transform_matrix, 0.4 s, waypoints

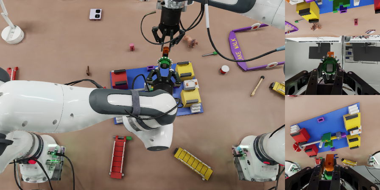R 391 -79 309, -47 6 -88, -12 -99 0, 25. L 303 -68 313, 97 -12 -23, 12 99 -1, 36. Camera -94 15 1027, 35 1 -94, 1 -100 -1
right matrix: 0.875 -0.120 -0.469 0.391 -0.105 -0.993 0.058 -0.079 -0.473 -0.002 -0.881 0.309; gripper: 0.025
left matrix: -0.229 0.116 0.966 0.303 0.014 0.993 -0.116 -0.068 -0.973 -0.014 -0.229 0.313; gripper: 0.036

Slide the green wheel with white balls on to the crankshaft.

right matrix: 0.875 -0.118 -0.470 0.389 -0.105 -0.993 0.053 -0.080 -0.473 0.003 -0.881 0.309; gripper: 0.000
left matrix: -0.227 0.116 0.967 0.322 0.014 0.993 -0.115 -0.071 -0.974 -0.013 -0.227 0.308; gripper: 0.000
